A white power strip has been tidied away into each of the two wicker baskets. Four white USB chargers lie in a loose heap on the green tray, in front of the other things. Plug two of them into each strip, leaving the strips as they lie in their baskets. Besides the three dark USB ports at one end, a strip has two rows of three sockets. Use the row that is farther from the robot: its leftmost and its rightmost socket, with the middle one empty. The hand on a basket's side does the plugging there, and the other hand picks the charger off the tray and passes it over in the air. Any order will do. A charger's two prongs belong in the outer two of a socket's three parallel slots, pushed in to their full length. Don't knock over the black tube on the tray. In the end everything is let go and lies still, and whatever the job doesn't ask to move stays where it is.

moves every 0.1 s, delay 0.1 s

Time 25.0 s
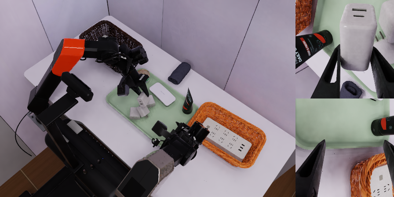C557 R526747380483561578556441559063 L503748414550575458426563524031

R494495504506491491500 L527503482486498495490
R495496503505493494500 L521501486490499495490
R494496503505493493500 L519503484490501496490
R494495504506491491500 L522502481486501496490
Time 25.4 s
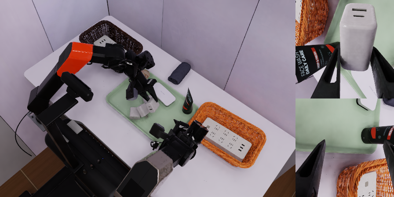C557 R525745381481557580543432559063 L511749408555564447429569510031

R495496503505493493500 L517501485490500496490
R496496502504495494500 L513502487492501497490
R494496502504494494500 L512501486490502498490
R494496502505494494500 L513499487491502497490
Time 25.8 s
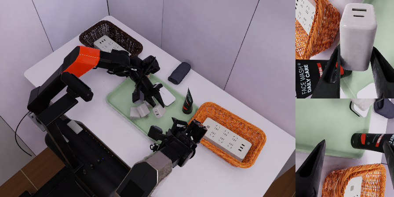C557 R524744382479554581531425558063 L517751403557555439431572501031

R495497502504496495500 L510498490493501497490
R496498501503496496500 L508497490494501497490
R496498501502496496500 L505496491495502497490
R497498501502497497500 L504498492495502498490
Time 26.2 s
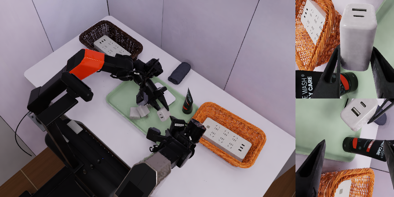C557 R523742383478552583522420556063 L522751398557546432434575494031

R496498501503497497500 L504498493495501499490
R497498501503497497500 L504498493496502499490
R496498500502497497500 L503497493496502498490
R496499500501498498500 L503496495497501498490
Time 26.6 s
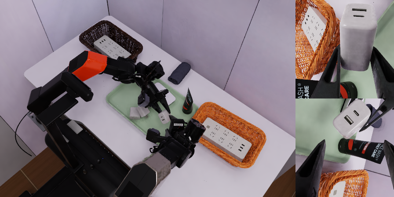C557 R523742383477551583517418555063 L523752396556541428434574490031

R497499500 L501495497
R498499500 L500495498
R498499500 L500495499
R498500500 L499494499
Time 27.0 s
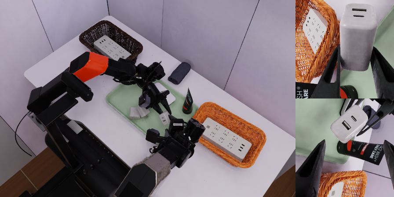C557 R523742384477550583516418554063 L524752396556540428434574490031

L499494499
L499494499
L500494499
L500496500
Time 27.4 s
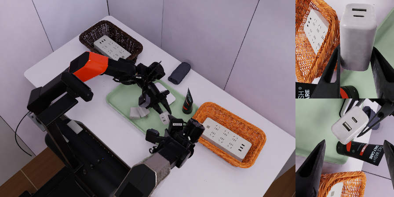C557 R522741384477550583516417554063 L524751395557540428434575490031

hold
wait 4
L502494493
L504489486
L504491487
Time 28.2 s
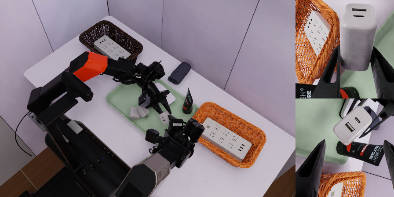C557 R522742384477550583516417554063 L524749394556540428434574490030

L504494487
L504496489
L504495490
L503498491500499500490
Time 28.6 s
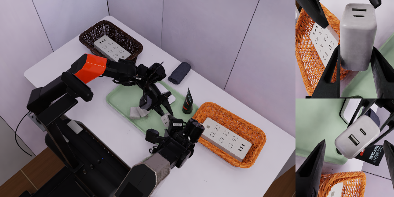C557 R522742384477550583516417554063 L525746389556539427435575490030

L503498494
L503498494
L503497493
L503497493
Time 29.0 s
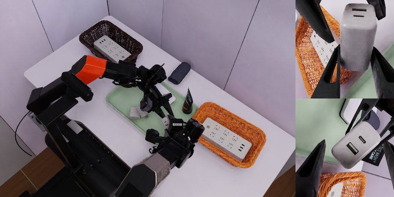C557 R522742384477550583516417554063 L526744386557539428435575489030

L503498493
L502499495
L501501498
L501502500
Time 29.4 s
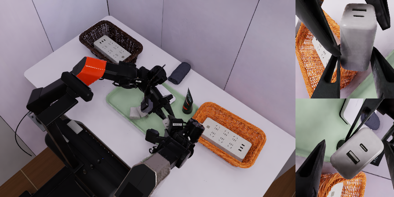C557 R522742384477550583516417554063 L526743385557539428435575489030

R500500500500500500460 L501502500
R500500500500500500460 L501502500
R500500500500500500460 L501502500
R500500500500500500460
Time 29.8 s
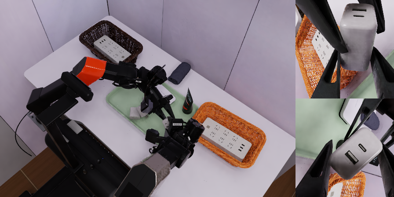C557 R522741384477550583515417554048 L526743384557539428435575489030

R500500500500500500460
R500500500500500500460
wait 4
L501500500500500500518
L501500500500500499518
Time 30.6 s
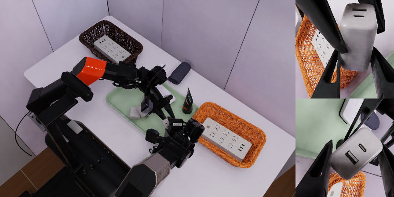C557 R522742384477550583515417554048 L526743384557539428435575489032

L500499500500500499514
L498501500
L498502500
hold
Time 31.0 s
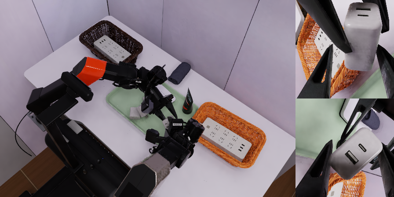C557 R522742384477550583515417554048 L527743385558539428436576489047

hold
R503495493 L492495509
R506491485499501501490 L485490519
R513489487498506503490 L481483527
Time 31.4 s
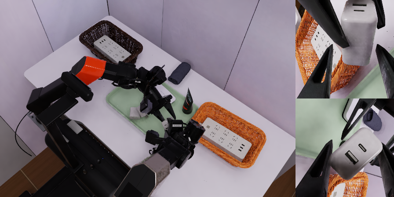C557 R522742380476552582517419556048 L524743386556540427434574490047

R516488493497510504490 L480479532500499499500
R514491496497509504490 L483483525
R515495501496511506490 L488489518499496503500
R519498504494514508490 L490494513498493506500
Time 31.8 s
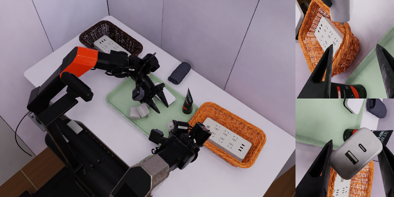C557 R527739378482554582529423557048 L518737395557539428434574488047

R521499505493515508490 L491497511498492507523
R521500506493516509490 L492498511498492507523
R520500506494516509490 L494497510497491507512
R520500506495515509490 L495498508497491507500
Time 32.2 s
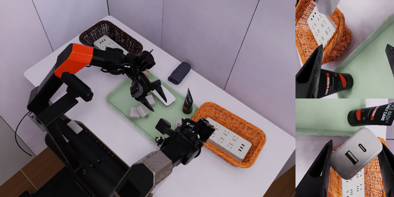C557 R535738380495561579554435553048 L514737399560544434427565477069

R520500505495515508490 L496500507498491507500
R521500505495516508490 L496500506498491507500
R520500505496517508490 L495500505497491507500
R520500504496517507490 L494500506497491507500
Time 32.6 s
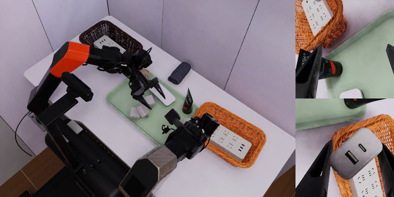C557 R542738381504565575572445544048 L513738401564548440425556466070

R519500504496516507490 L494500506498491506500
R519499504497516507490 L494500505497491506500
R520500504498517507490 L494500504497491506500
R520500503498517507490 L494500504497490506500
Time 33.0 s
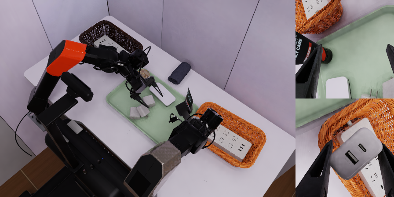C557 R550738382516571569588457523048 L511739404566553448425545451070

R520500503498517506490 L494499504497490505500
R520499502498518506490 L494499504497491505500
R519501502498518506490 L494499505497491505500
R519502503499518505490 L493500505497491505500
